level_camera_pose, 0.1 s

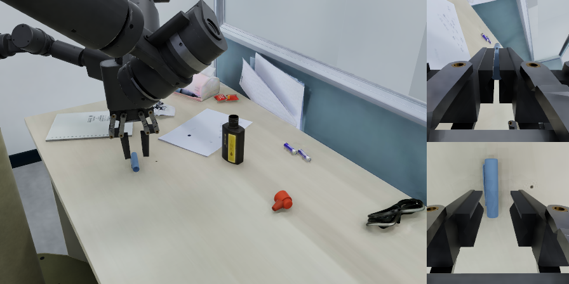R -168 470 786, 1 100 0, 97 -1 23, 27. L -128 389 963, 92 19 -34, 6 -93 -38, 4. Camera 511, 0 50 87, 100 0 0
R458618446501600500597499523027 L468597491592519466506407462004

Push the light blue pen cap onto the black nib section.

R457622447501600500597499523030 L468597491592519466506407462000
